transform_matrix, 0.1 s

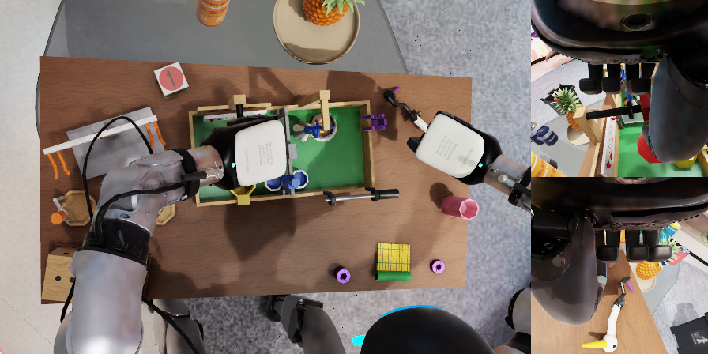R 343 -250 245, 29 -14 -95, -41 -91 0, 13, tips -30 -83 201, -27 -112 212, -11 -72 124, 12 -75 124, 33 -86 130. L 315 94 293, 8 -10 -99, 12 -99 11, 23, tips 3 82 198, 4 123 206, 10 76 122, 32 81 120, 54 87 122. Camera 314 189 1016, -4 -18 -98, 3 -98 18
right matrix: 0.863 -0.412 0.291 0.343 -0.389 -0.911 -0.136 -0.250 0.322 0.004 -0.947 0.245; gripper: 0.013; thumb: -0.030 -0.083 0.201; index: -0.027 -0.112 0.212; middle: -0.011 -0.072 0.124; ring: 0.012 -0.075 0.124; little: 0.033 -0.086 0.130
left matrix: 0.990 0.118 0.076 0.315 0.125 -0.987 -0.103 0.094 0.062 0.112 -0.992 0.293; gripper: 0.023; thumb: 0.003 0.082 0.198; index: 0.004 0.123 0.206; middle: 0.010 0.076 0.122; ring: 0.032 0.081 0.120; little: 0.054 0.087 0.122

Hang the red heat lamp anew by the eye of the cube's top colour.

right matrix: 0.863 -0.412 0.291 0.344 -0.389 -0.911 -0.136 -0.250 0.321 0.004 -0.947 0.245; gripper: 0.000
left matrix: 0.990 0.118 0.079 0.324 0.126 -0.987 -0.103 0.094 0.066 0.112 -0.992 0.295; gripper: 0.000; thumb: 0.003 0.081 0.199
